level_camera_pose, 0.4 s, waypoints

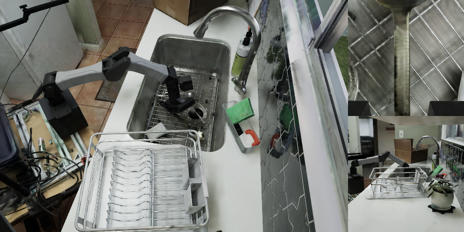R -4 1015 766, 16 95 -25, -77 -4 -64, 15. Camera 1093, 0 81 59, 100 0 0
R499754441516595475423496436015

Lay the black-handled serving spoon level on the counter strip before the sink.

R497734442525595484451498413000
